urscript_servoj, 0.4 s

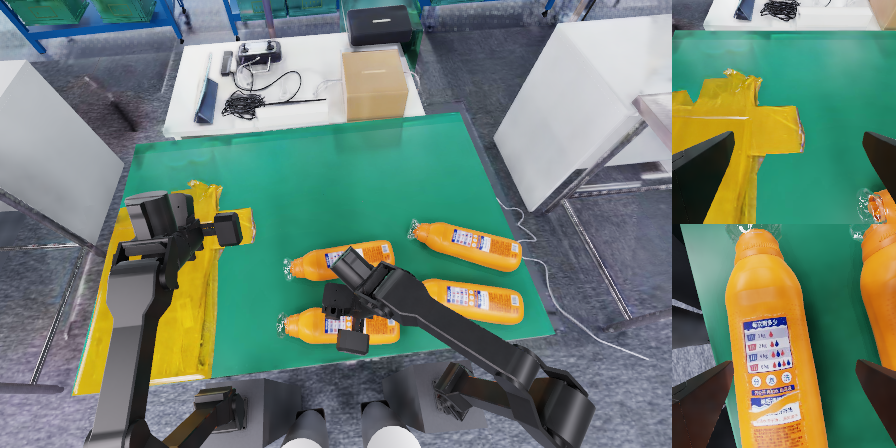R joints 45 77 57 -51 -11 -31, 185 -25 113, 10 37 -92, 97 -22 2, 86. L joints 2 71 74 -43 1 0, 360 257 267, 76 1 -65, 2 -100 1, 86. Camera 13 -8 834, 48 -2 -87, -8 -100 -2
servoj([0.7768, 1.3388, 1.0033, -0.8929, -0.1922, -0.5450]) # right
rq_move(1) # right
servoj([0.0264, 1.2447, 1.2884, -0.7505, 0.0132, 0.0011]) # left
rq_move(0) # left

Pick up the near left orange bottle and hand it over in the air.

servoj([0.8427, 1.4218, 1.0282, -0.8863, -0.2193, -0.5997]) # right
rq_move(0) # right
